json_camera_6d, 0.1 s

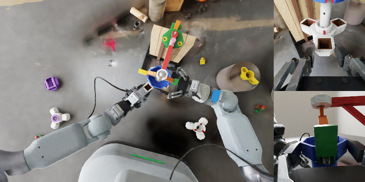R 88 -55 630, -93 -34 -12, 33 -94 3, 88. L 52 -16 774, 68 -54 50, 65 75 -8, 40. Camera 967, -5 -7 -100
{"right": {"position": [0.088, -0.055, 0.630], "rotation": [0.121, 0.012, -0.993, 0.335, -0.942, 0.030], "gripper": 0.088}, "left": {"position": [0.052, -0.016, 0.774], "rotation": [0.338, -0.380, -0.861, 0.654, 0.753, -0.075], "gripper": 0.040}}

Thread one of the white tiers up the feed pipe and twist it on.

{"right": {"position": [0.088, -0.055, 0.630], "rotation": [0.120, 0.012, -0.993, 0.335, -0.942, 0.029], "gripper": 0.047}, "left": {"position": [0.052, -0.017, 0.732], "rotation": [0.333, -0.377, -0.864, 0.653, 0.753, -0.077], "gripper": 0.000}}
